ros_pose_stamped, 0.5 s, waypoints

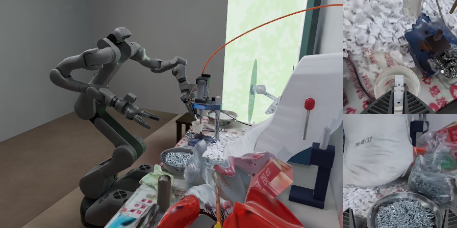R 338 -257 238, 93 0 -37, 0 -100 -1, 119. L 439 220 136, 44 -25 -86, -48 -88 1, 12. Camera 989 -1727 877, -33 88 -34, 94 35 0
right_pose: {position: {x: 0.3381, y: -0.2569, z: 0.2378}, orientation: {x: -0.829, y: 0.001, z: -0.559, w: 0.002}}
right_gripper: {position: 0.1191}
left_pose: {position: {x: 0.4395, y: 0.2204, z: 0.1357}, orientation: {x: 0.935, y: -0.240, z: 0.251, w: 0.068}}
left_gripper: {position: 0.0121}

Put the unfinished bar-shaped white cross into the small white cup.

left_pose: {position: {x: 0.4539, y: 0.2146, z: 0.1118}, orientation: {x: 0.935, y: -0.239, z: 0.253, w: 0.068}}
left_gripper: {position: 0.0000}
